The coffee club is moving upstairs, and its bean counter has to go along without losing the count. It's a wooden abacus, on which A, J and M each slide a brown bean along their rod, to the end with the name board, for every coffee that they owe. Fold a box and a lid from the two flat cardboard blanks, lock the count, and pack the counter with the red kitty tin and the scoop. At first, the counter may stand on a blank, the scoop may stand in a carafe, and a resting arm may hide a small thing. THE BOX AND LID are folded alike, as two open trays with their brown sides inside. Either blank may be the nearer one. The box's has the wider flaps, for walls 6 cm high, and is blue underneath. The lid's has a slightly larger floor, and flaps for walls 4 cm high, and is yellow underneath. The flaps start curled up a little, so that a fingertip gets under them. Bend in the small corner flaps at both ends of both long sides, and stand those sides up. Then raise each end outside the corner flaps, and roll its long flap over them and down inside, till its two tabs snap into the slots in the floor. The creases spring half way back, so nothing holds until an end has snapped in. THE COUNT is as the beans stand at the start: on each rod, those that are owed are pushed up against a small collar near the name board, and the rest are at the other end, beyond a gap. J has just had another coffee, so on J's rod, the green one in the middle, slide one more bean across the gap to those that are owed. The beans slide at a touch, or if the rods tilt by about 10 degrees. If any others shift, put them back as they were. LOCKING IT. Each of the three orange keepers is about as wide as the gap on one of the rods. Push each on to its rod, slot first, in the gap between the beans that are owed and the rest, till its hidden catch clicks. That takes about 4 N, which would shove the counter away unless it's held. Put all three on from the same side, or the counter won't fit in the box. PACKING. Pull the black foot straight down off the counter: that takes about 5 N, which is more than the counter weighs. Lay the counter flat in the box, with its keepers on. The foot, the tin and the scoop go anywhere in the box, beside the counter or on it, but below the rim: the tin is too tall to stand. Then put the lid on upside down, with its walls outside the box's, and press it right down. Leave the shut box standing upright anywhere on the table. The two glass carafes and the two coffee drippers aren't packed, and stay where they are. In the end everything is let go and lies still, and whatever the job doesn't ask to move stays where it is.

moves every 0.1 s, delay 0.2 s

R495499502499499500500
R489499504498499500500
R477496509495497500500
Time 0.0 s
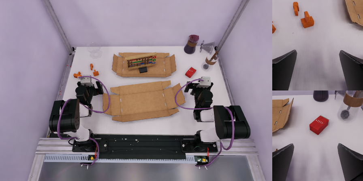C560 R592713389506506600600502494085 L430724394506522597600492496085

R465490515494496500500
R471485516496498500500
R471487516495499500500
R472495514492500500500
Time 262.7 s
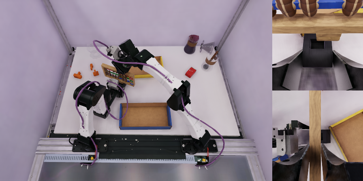C560 R471694397432568528542504591020 L471735398538512592592499461056

R494502499 L492556483480500507490
R494501499500498503490 L492557483480500507490
R494501499500498502490 L492558482480500507490
R493501499500498502490 L492559482480500507490
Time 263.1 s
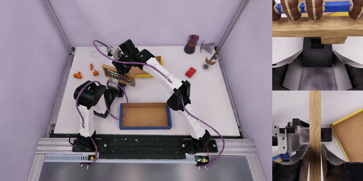C560 R472694397432568528542504591020 L471735399538511592592499461056

R493498500501498503490 L492548482480500507490
R493498500501498503490 L491539481480500507490
R493498500501498503490 L491533480480500507490
R493498500501498503490 L491533480480500507490
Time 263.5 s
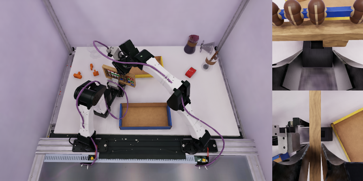C560 R472694396433569528542504591020 L471735399538512592592500461056

R493498500501498503490 L491528482483500506490
R493498500501498503490 L492522485486500505490
R493498500501498503490 L493519486488500504490
R495499500 L493515487489500504490
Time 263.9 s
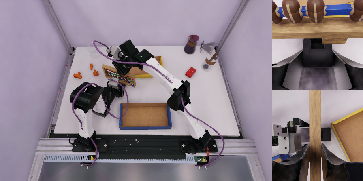C560 R471694397432568528541504591020 L471736397538520590592499461056

R497499499 L494513489490500503490
R498499499 L494510490491500503490
R499498499 L494508491493500502490
R499497499 L495507492494500502490
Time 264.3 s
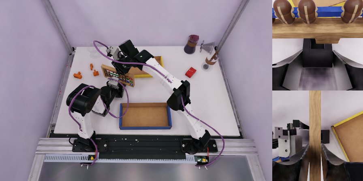C560 R470695397431567527541505591020 L470735396538524589592499461056

R499496499 L495508493495500502490
R499497499 L495509494495500501490
R499496499 L495509494496500501490
R499496499 L496509495496500501490
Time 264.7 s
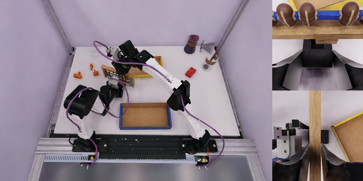C560 R470695397431567527541505591020 L470735395537526589592499461056

R499496499 L496508495496500501490
R499496499 L495508495496500501490
R499496499 L496508495496500501490
R499496499 L496508495497500501490
R499496499 L495508496497500501490
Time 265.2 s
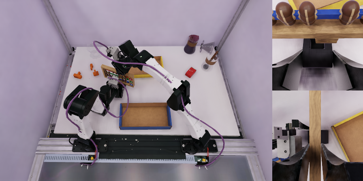C560 R470695397431567527541505591020 L470735395537527589592499462056

R499496499 L496508495497500501490
R499497499 L496508495497500501490
R499497499 L496508495497500501490
R499496499 L496508495497500501490
R499497499 L496508495497500501490
R499497499 L496508495497500501490
R499497499 L496508496497500501490
R499497499 L496508497497500501490
R499497499 L496508497497500501490
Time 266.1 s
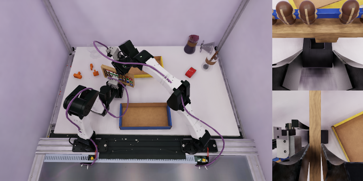C560 R470695397431567527540505591020 L470735395537527589592499462056

R499497499 L497508497497500501490
R500497499 L497508497497499501490
R500497499 L497508497497499501490
R500497499 L497508497497499501490
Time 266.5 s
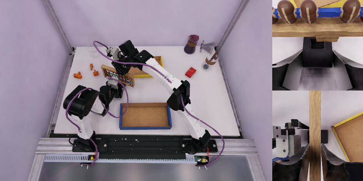C560 R470695397431567527540505591020 L469735395537527589592499461056

R500497499 L498508497497500501490
R500497499 L498508497497500501490
R500497499 L498508497497500501490
R501497499500500501490 L497508497497500501490
R502497498499501501490 L497508497497500501490
R506497497496501502490 L497508498497499501490
R510494497494502503490 L497507498497499501490
R515489496492503506490 L497508498497499501490
R518484496490504508490 L498508498497500501490
R523480497488505510490 L498508497497500501514
